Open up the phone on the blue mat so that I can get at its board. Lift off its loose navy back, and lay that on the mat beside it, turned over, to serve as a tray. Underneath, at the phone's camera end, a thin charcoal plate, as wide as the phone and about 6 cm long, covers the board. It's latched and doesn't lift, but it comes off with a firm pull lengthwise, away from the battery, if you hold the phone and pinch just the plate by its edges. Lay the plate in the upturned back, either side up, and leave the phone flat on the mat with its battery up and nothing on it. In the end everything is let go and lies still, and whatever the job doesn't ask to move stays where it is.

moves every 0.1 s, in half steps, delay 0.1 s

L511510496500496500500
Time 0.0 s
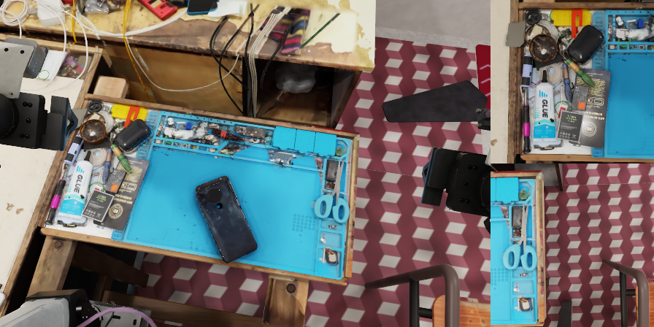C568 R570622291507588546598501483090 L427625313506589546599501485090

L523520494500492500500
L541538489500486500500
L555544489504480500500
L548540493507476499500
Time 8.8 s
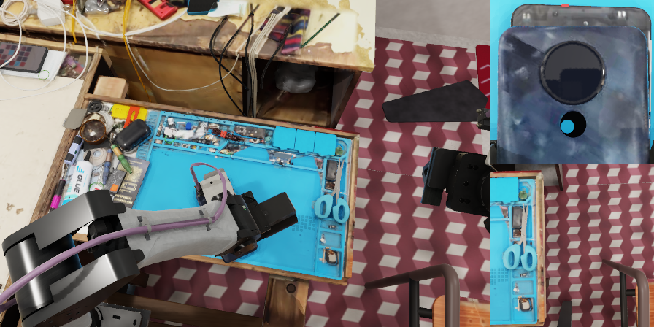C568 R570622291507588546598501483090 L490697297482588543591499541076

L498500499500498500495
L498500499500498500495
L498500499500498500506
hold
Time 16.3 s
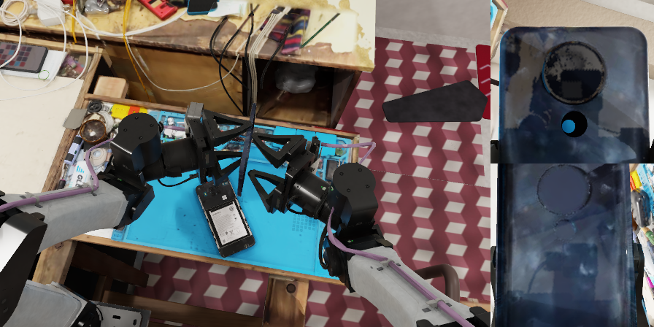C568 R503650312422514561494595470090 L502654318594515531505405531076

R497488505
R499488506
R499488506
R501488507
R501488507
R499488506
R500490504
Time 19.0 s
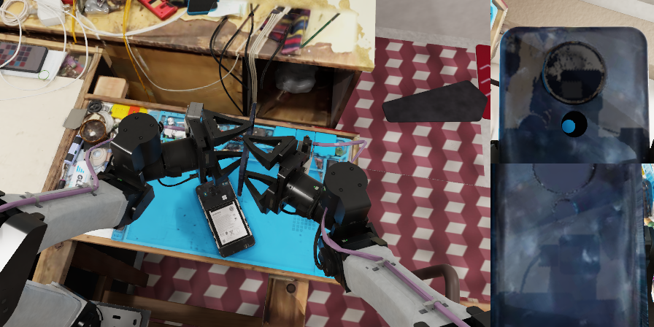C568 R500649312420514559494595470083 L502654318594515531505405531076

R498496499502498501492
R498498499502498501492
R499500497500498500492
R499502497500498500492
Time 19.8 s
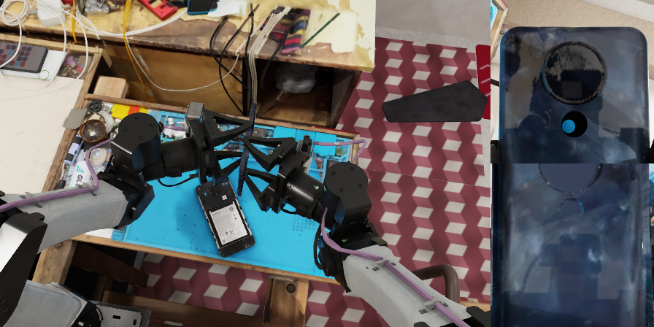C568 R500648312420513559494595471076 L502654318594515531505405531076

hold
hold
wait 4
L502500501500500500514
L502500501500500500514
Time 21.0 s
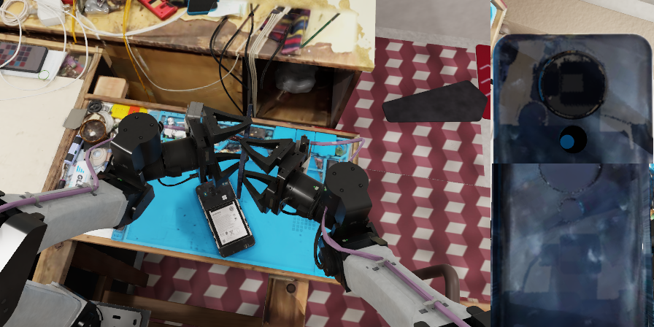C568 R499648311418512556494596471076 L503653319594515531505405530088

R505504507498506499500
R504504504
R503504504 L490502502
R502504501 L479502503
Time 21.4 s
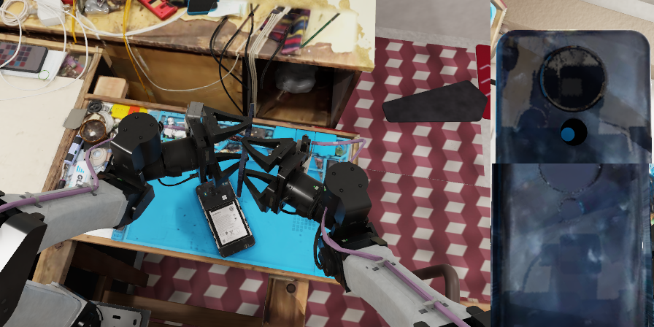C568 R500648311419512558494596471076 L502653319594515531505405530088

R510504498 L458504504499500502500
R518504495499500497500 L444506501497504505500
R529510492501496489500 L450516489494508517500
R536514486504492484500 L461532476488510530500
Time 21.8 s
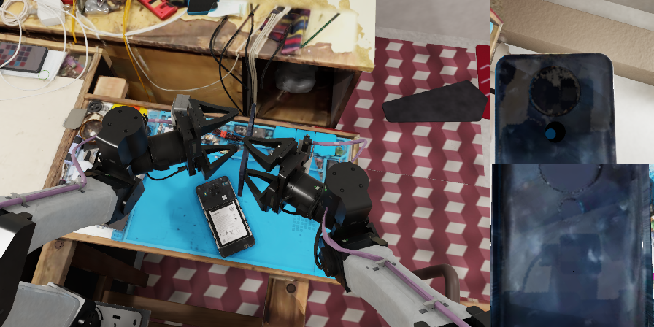C568 R501649312420514559495596471076 L494651323593515535505404528088

R530516479509484473500 L478546467483514543500
R518520473512478463500 L486552466480514550500
R509524473512474457500 L489564463476512557500
R507522477514472453500 L484576461474510561500
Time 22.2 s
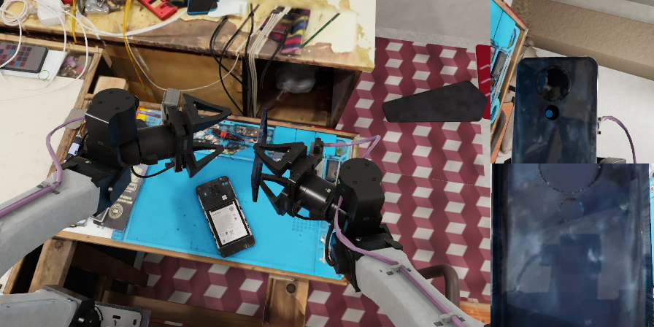C568 R505653310420525555512596474076 L492651322590532531523407529088

R511524478515472452500 L481580457472508564500
R512528475513472451500 L477578455472508564500
R513530473513474451500 L475574456474506565500
R515530474513474451500 L472576457474506565500
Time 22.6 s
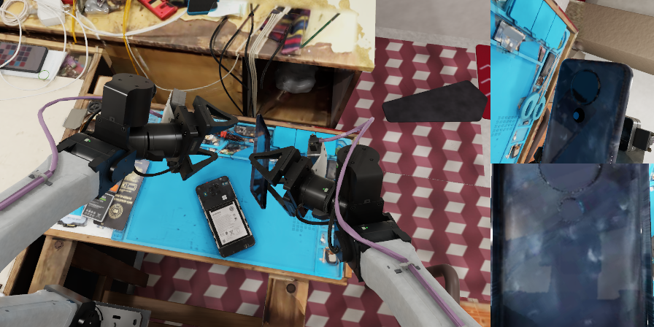C568 R506658307422541547537591483076 L492655319579556526547418533088

R516528477516476450500 L468582457472506566500
R517526479516476450500 L465584458471506568500
R517524479516476450500 L463586457472504569500
R514522480516476450500 L463584457472506569500
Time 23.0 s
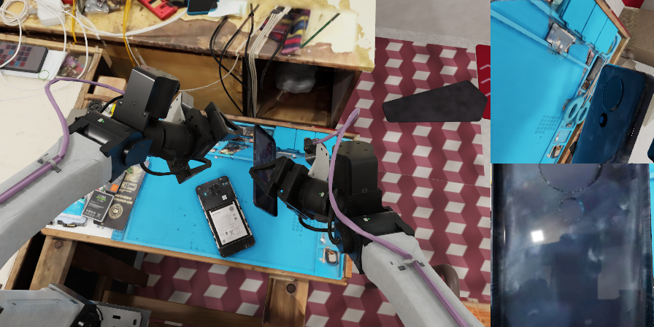C568 R508664305429556543560580494076 L492661317562576520567436537088

R516522481516476450500 L460588455472504569500
R516522481516476450500 L459588457475504568500
R520520483516478450500 L455588455475504568500
R519520485516478450500 L454584457475504568500
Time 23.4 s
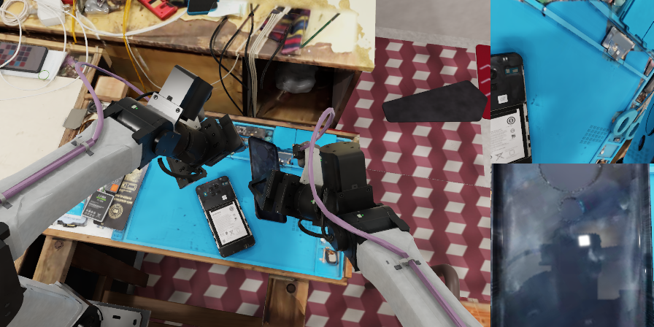C568 R509670301440570539578563507076 L491670314539591512583459539088

R520518487516478450500 L454578462478504567500
R521516490516478450500 L452572461478504567500
R521514490516478450500 L454560462481502557500
R518514491518478451500 L455548464481500547500
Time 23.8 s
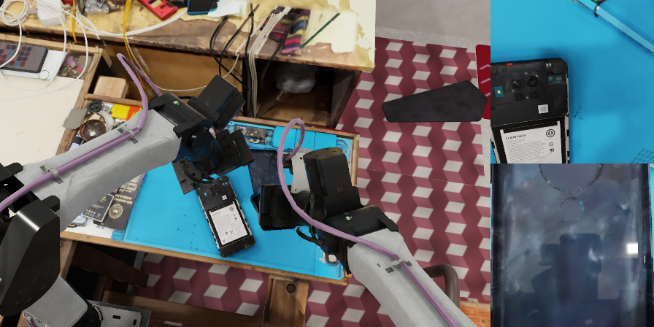C568 R512675298456581538590540519076 L490679312515599506591484537088

R513514491517476453500 L460534469485498535500
R516516490517478453500 L464524473488498525500
R517522488513480455500 L472520475488498519500
R519532485510482458500 L476518477488498516500
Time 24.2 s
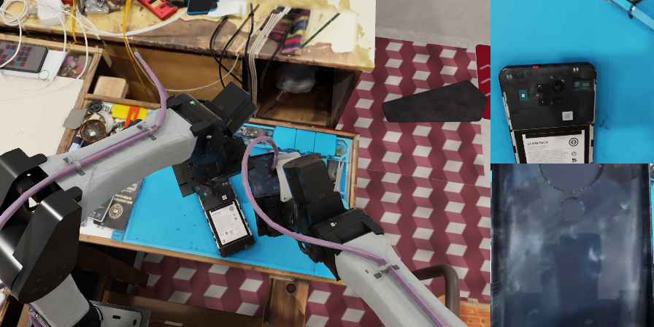C568 R513678298471586542593515532076 L488681311507600504592492537088

R517546484504488469500 L478518476488498514500
R514556489502492479500 L478518476488498514500
R509558495501496489500 L481516479489498513500
R504552502 L482512482490498511500
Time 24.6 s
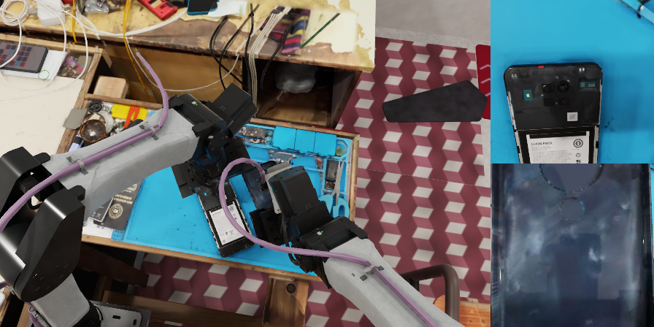C568 R515687295481589541592502538076 L487682310504600502592495538088

R499542506 L486506488494500508500
R496534507 L492502494
R495528506 L496498498
R496526504
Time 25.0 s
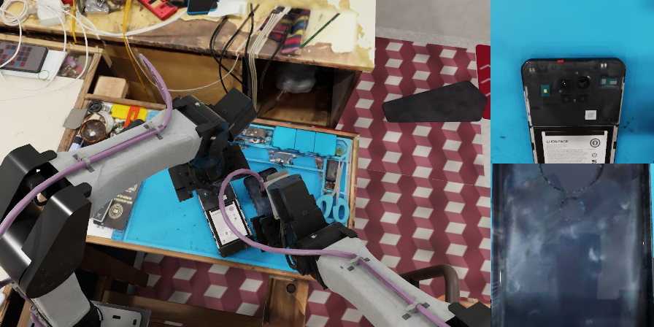C568 R515693295482589542592501538076 L485683308500600499592500538088

R496524503
R497522501
R497516501
R497512501
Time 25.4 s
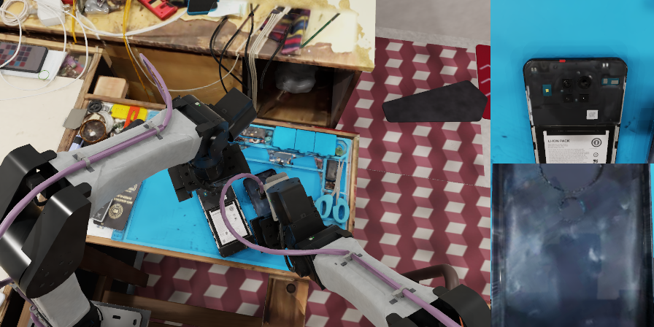C568 R515696295481588543592501538076 L485683308500600499592500538088

R498508499
R500506496
R501506494498500499515
R502508492496500498515
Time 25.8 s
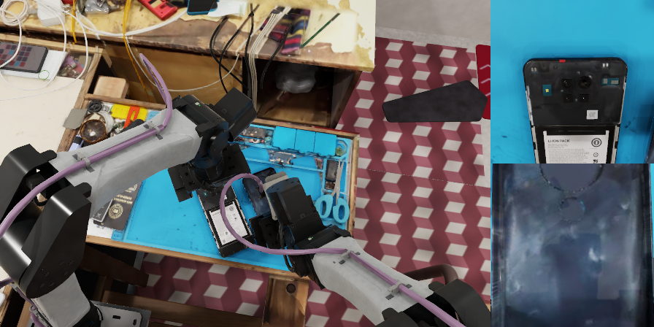C568 R515697296481588544592501539080 L485683308500600499592500538088

R501506494496502498510
R503506495
R502504496
R504502497
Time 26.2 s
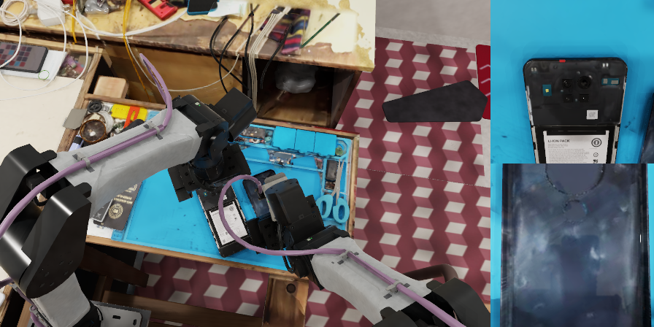C568 R514697296481588543592500539089 L485683308500600499592500538088

R502502496
hold
R501496498
R501490498
R495472497502500501500
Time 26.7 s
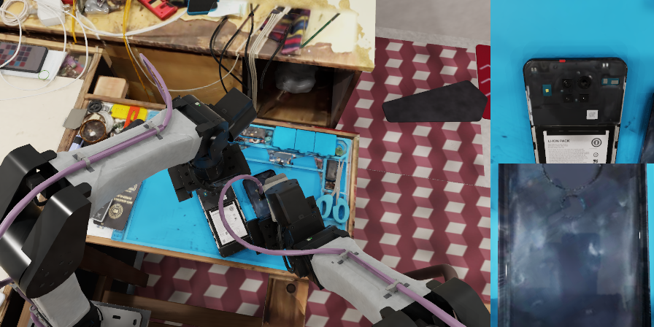C568 R515698295482589542593501538089 L485683308500600499592500538088

R487454500507500504500
R465432498516500508500
R448418497525500512500
R456434498522502511500
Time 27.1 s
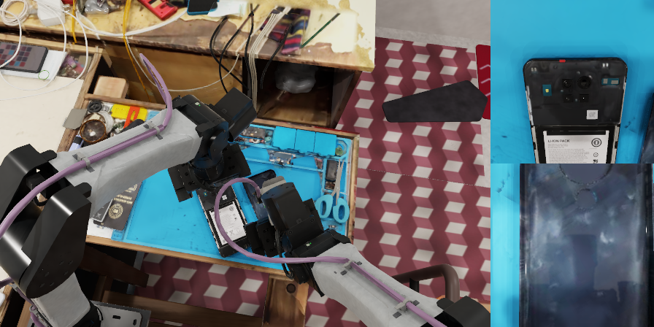C568 R511692292480587545592501540089 L485683308500600499592500538088

R453444495523504512500
R455456491523506512500
R454460489523506512500
R455466496526508515500
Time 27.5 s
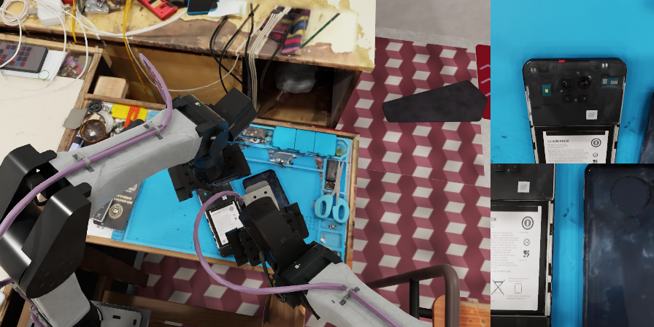C568 R503687288476582552591500542089 L485683308500600499592500538088

R462472504526510515500
R464476505526510515500
R469478509524508514500
R471478513521508512500
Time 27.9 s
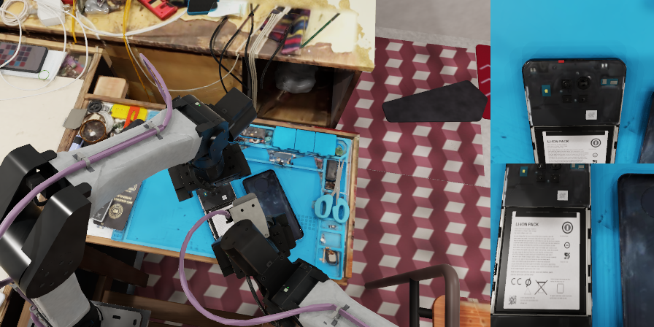C568 R497685286473576559591500541089 L485683308501600499592500538088

R480482513517508511500
R481484511515506510500
R480486508515506510500
R479490505513504509500
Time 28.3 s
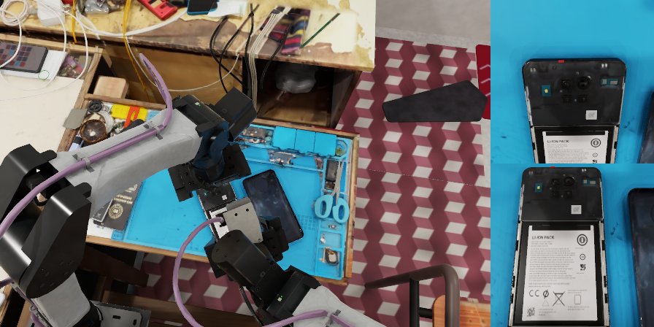C568 R494685286472572564592500540089 L485683308501600499592500538088

R479490505513504509500
R487486509512504508500
R490486511510504507500
R495484511508504506500
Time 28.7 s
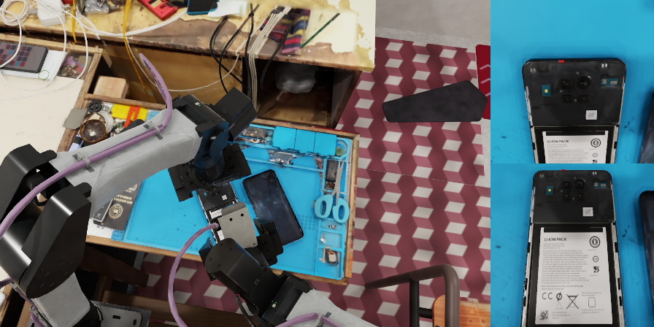C568 R492685285472570565592500539089 L485683308501600499592500538088

R496488509508502506500
R496488509506502505500
R496490507506502505500
R495490506504502504500
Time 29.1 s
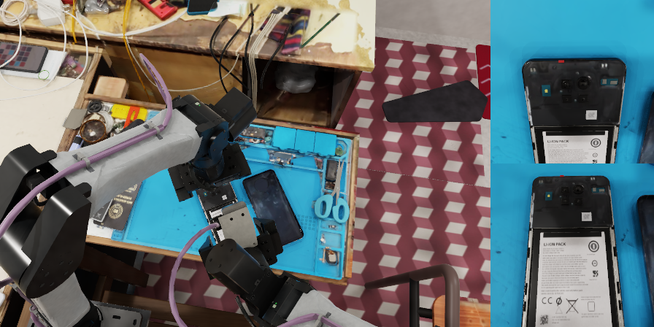C568 R492685286471568567592501538089 L485683308501600499592500538088

R497492505
R499496502
hold
hold
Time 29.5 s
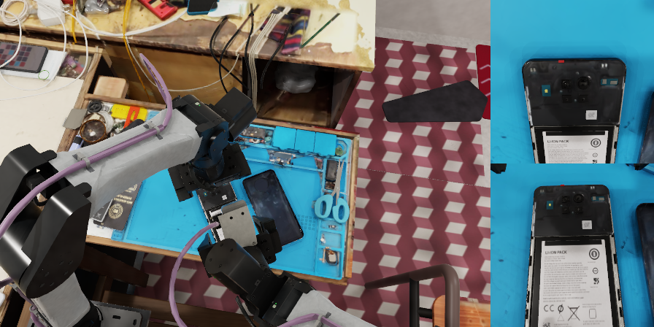C568 R492684287471567568593502538089 L485683308501600499592500538088

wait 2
R500508500 L501508498
R499516502 L501518498
R496526503 L501528498
R496536503501498498500 L498540495
R496536504 L495550488
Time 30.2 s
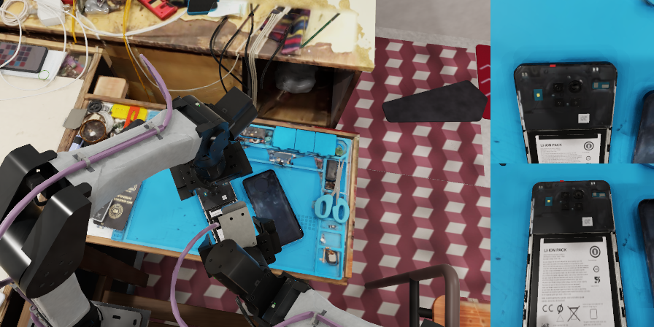C568 R492688287472568568593501538089 L486684310502600502592497538088

R495534506 L493558488496500504500
R492518507 L494548490496500504500
R492514507 L494546490496500504500
R492512507 L493542492496500504500
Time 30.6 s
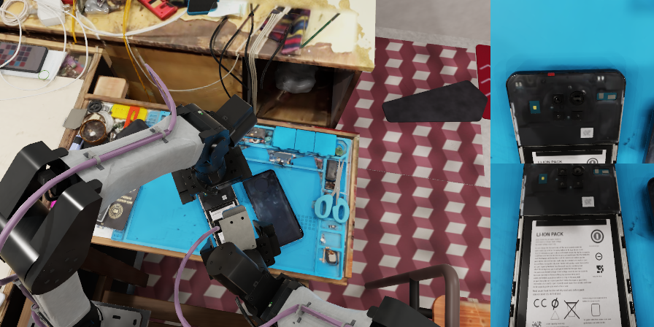C568 R492692287471568568593501538089 L486689309502600501593497538088

R496518504 L492542489496498504500
R498516504 L490538488493500505500
R498514504 L490536488493500505500
R496514503 L490536488496498504500
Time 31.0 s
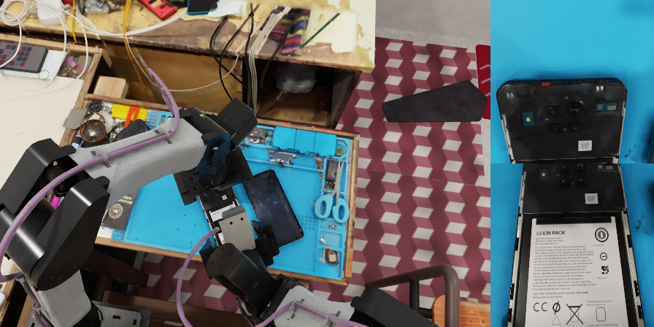C568 R491695287471567568593502538089 L487692309502600501593497538088

R499518502 L490538488496498504500
R502518501 L489536486496498504500
R499514502 L489536486493500505500
R499508502 L489530486493500505500
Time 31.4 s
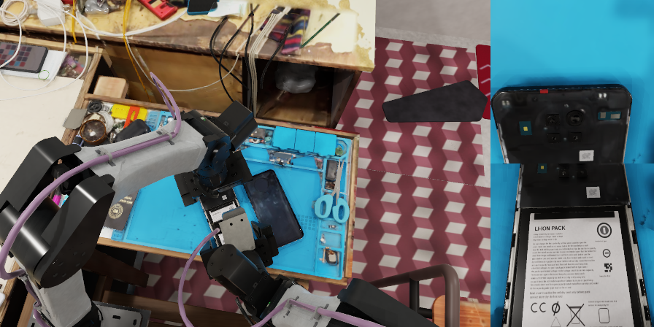C568 R491697287471567568593502538089 L487694309502600502593497538088

R499504502 L489528486493500505500
L489524486493498505500
R502504501 L489522486493498505500
R502504501 L489522486493498505500
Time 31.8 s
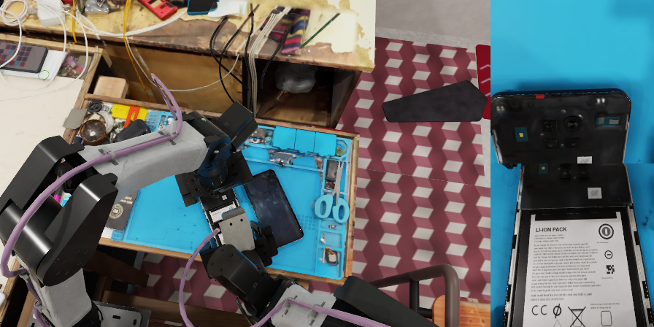C568 R491697287470567568593502538089 L487694310503600502593497538088

R502506501 L489522486493500505500
R501506498 L488520488496500504500
R501504498 L492512489
L497504496
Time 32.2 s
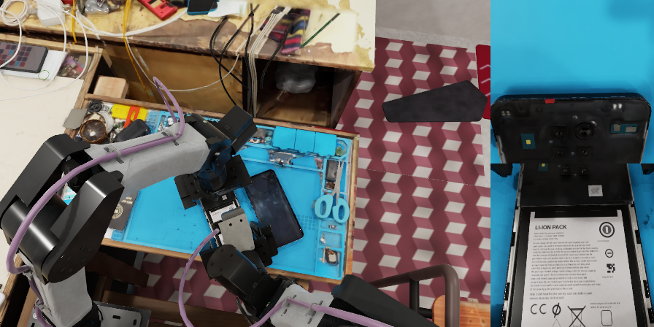C568 R491698287471567568592501538089 L485697308500600499593500538088

hold
hold
hold
R498500499499498502473
R498500499499498502473
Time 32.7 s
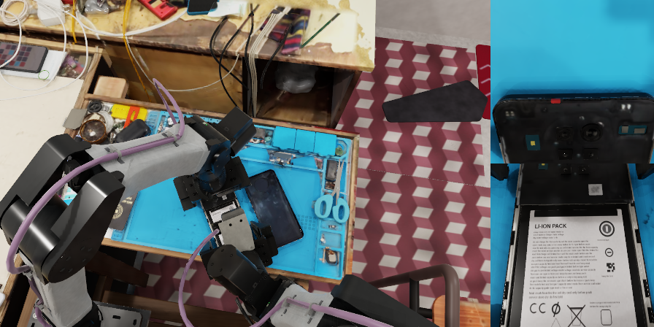C568 R491698287471567568592501539078 L485697308500600499593500538088

R498500499499498502485 L502498501500500500473
R496500498499498502488 L502498501500500500473
R497500501499500502488 L502498501500500500485
R497500501499500502488 L500498500500500500488
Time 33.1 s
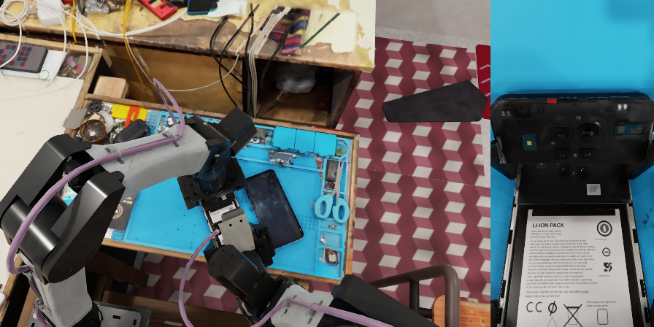C568 R491698287471567568592500539076 L485697308500600499593500538074

L500498500500500500488
L500498500500500500488
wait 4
R513518482490498493490 L496492527511496501490
R529538463483494485490 L492486552523494503490
R540552451478494478490 L489482571530492503490
R556570432469490469490 L488476592540490504490
R571588415461488461490 L483470615550488507490
R583600405455488455490 L481466633559486507490
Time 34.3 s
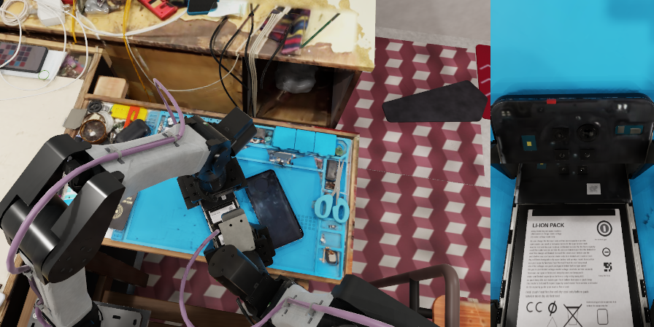C568 R491698287470567568592501539076 L485697308500600499593500538074

R579596408457488456490 L482466632559486507490
R578596409456488458490 L483466630557486506490
R578596409456488458490 L483466630557486506490
R577594409456488458490 L483466630557486506490
R579596408456490458490 L483466630557486506490
R578596409456490458490 L483466630557486506490
R578596409457488456490 L483466630557486506490
R579596408456488458490 L483466630557486506490
R578594409456488458490 L483466630557486506490
R578596407456488458490 L483466630557486506490
R577594409456488458490 L483466630557486506490
R578596409456488458490 L483466630557486506490
R578596409456488458490 L483466630557486506490
R500500500500500500490 L500500500500500500490
hold
R505508494 L499500506
R504510491 L500500509
R504510491 L499500511
R506514492495498493490 L495494529509498500490
R508518493491496491490 L491490549515496501490
R517534484485496486490 L487484576526494502490
R527550473479494479490 L480478604536492504490
R530554466478494476490 L480476604538492503490
R544570448470492470490 L477468627547490505490
R559586431462490463490 L471460649556488508490
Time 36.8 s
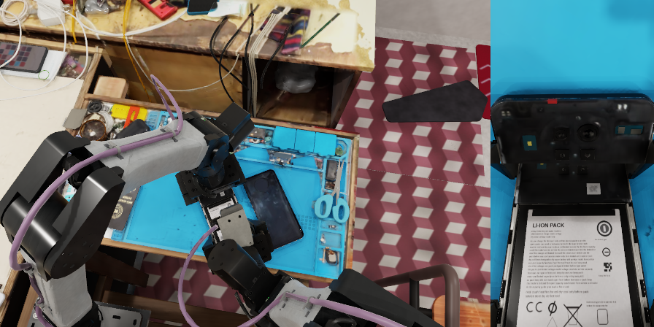C568 R490698289470567568592501540076 L484697310500600500592500539074

R559582431464490464490 L475460646556488508490
R561582427464490464490 L475462640555488507490
R559580426463490466490 L475462635555488507490
R565588418461490463490 L468458654557486506490
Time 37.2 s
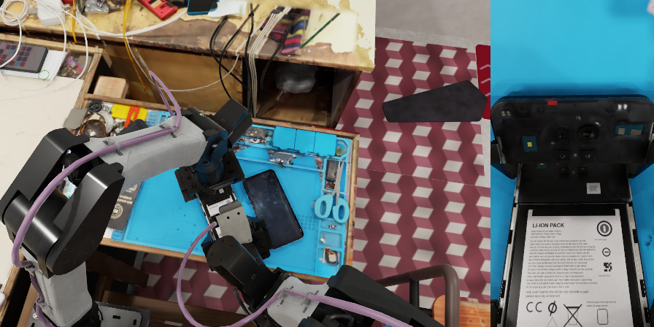C568 R490697291470566568592501539076 L484697312500600499592500538074

R565588418461490463490 L468458654557486506490
R566588417461490463490 L471458653557486506490
R567590415461490461490 L473460649557486506490
R568590413461490461490 L473460649559486507490
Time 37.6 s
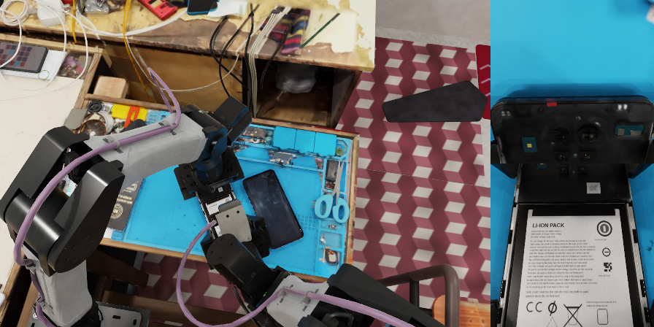C568 R489697291469566568592502539076 L484697312499600499593501538074

R568590413460488460490 L473460649560486505490
R569590414460488460490 L474460648560486505490
R569590414460488460490 L474460648560486505490
R568588413461488461490 L474460648560486505490
R568590413461490461490 L474460648560486505490
R569590414461490461490 L474460648560486505490
R569590414461490461490 L474460648560486505490
R569588414460488460490 L474460648560486505490
R569590414460488460490 L474460648560486505490
R500500500500500500490 L500500500500500500490
hold
R505506494 L499500506
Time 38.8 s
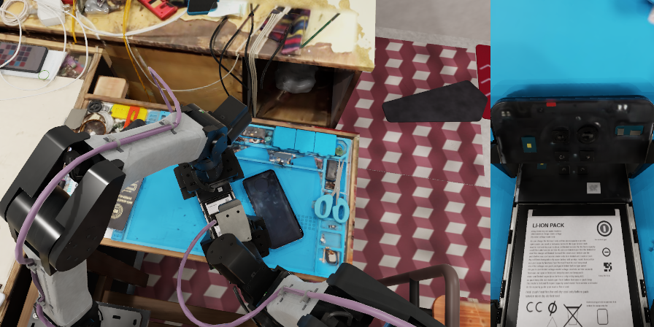C568 R489697291469566568592502540076 L483697312499600498593502538074

R508508493 L497498510
R508508493 L498498513
R520530474488496488490 L496492540516496499490
R534550454479494479490 L490488569529494501490
R542562447477492475490 L489484581534492503490
R558578428467492468490 L482474607545490504490
R572596409458490459490 L478464634557486506490
R570592412460490460490 L479464632557486506490
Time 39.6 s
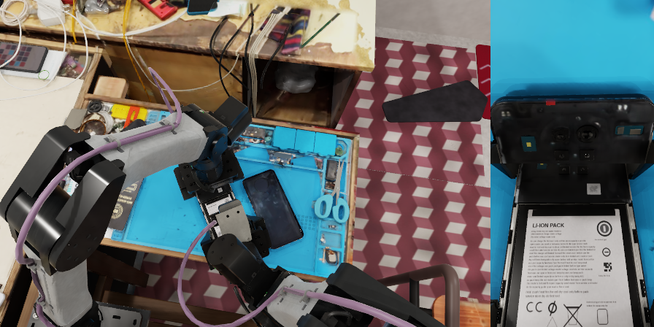C568 R489697291469566568592502540076 L483697312499600498593502538074

R575598403456488458490 L477460645562486506490
R574598405456488458490 L477460645562486506490
R574598405456488458490 L477460645562486506490
R576598406456488458490 L477460645562486506490
R574598405456488458490 L478460643562486506490
R574598405456488458490 L478460643562486506490
R576598406456488458490 L478460643562486506490
R576598406456488458490 L478460643562486506490
R574598405456488458490 L478460643562486506490
R574598405456488458490 L478460643562486506490
R574598405456488458490 L478460643562486506490
R576596406456488458490 L478460643562486506490
R574598405456488458490 L478460643562486506490
R574598405456488458490 L478460643562486506490
R500500500500500500490 L500500500500500500490
hold
R504506496 L497500505
R508510493 L497498510
R506510492 L497498510
R519526471490498488490 L494494539513498500490
R533544452482494482490 L489488571523496503490
R546560434477494475490 L482484598532494503490
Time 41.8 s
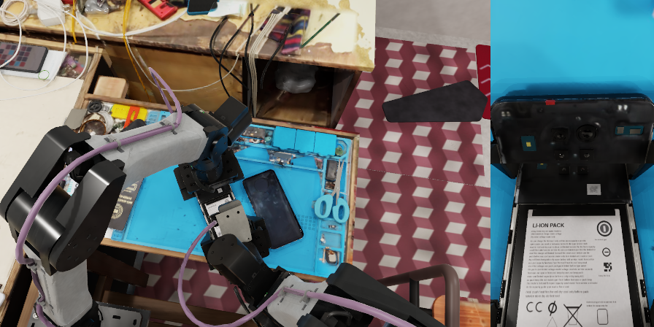C568 R489697291468566568592503540076 L483697312498600497593502538074

R551564429473492473490 L482482605534492503490
R561574414467490468490 L474474632539492502490
R575588394461488461490 L467466660546490503490
R574588396461488461490 L468466658547490503490
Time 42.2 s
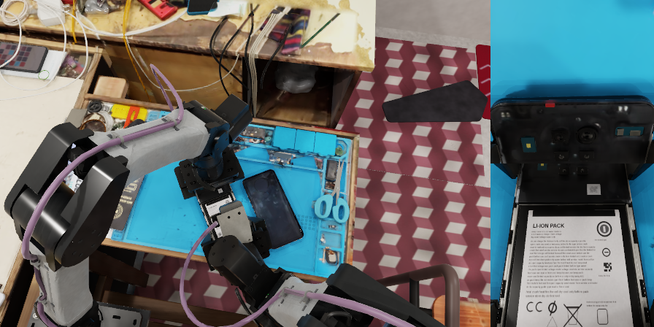C568 R489697290468566568592504540076 L483697312499600492593504537074

R573588398461488461490 L468468658554490504490
R573586407461490461490 L474470634552490503490
R586600400454492457490 L483480579526500506490
R585600401454494457490 L498490535512506504490
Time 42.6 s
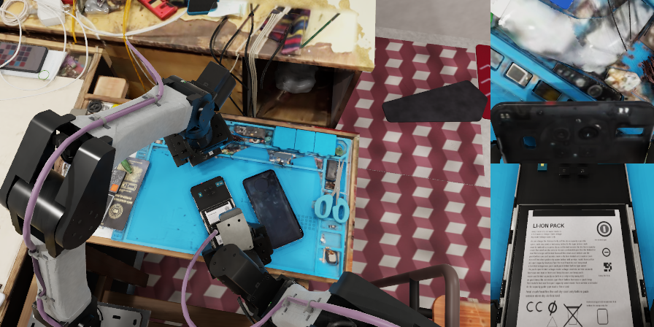C568 R490697287466566567590502543076 L478693333497599515590497544074

R585600401454494457490 L498490526507504504490
R585600406454494457490 L497498510
R585598406454494457490 L496502503
R585598406454494457490 L496504503
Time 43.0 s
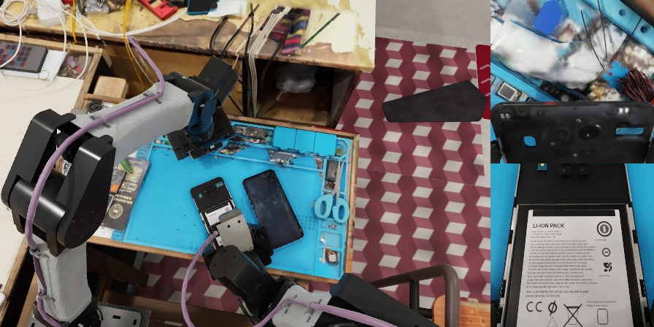C568 R490698287467566567590502543076 L479692336496598518590495543074

R585598406454494457490 L497504501
R585598406454494457490 L497504501
R583598409456494458490
R582598411456494458490
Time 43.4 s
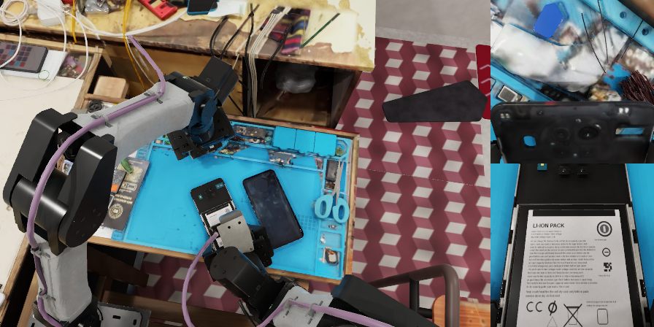C568 R490697286466566567590502543076 L478692336496598518591496542074

R582598411456496458490
R582598411456496458490
R582598411456496458490
R584598412456494458490
R500500500500500500490
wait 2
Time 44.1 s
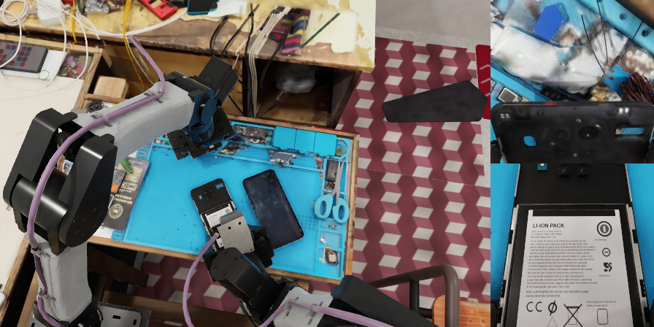C568 R490697286466566567590503543076 L478692336496598518591496542074

R507510495496500494490
R507510495496500494490
R506504501496502494490 L500494500500504500490
R504498504495504493490 L500490500500508500490
R503498517495508491490 L502478501497520501490
R499498529497510492490 L502468501497528501490
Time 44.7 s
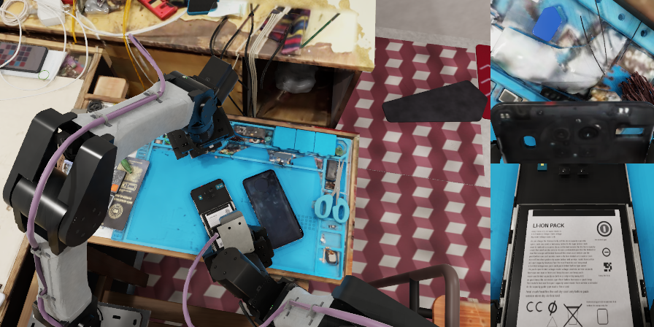C568 R490697286467567566590502543076 L478692336495598518592497539074

R500504531497510492490 L503456499497536501490
R500500500500500500490 L500500500500500500490
L500500500500500500490
R504494496
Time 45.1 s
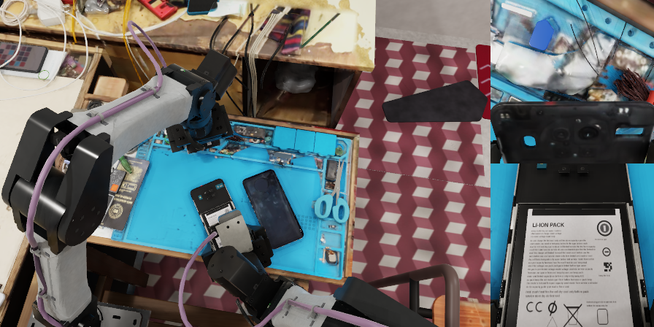C568 R490697286467567566590502543076 L477690337495598517595499532074

R504494496
R504494496
R504494497
R503494499
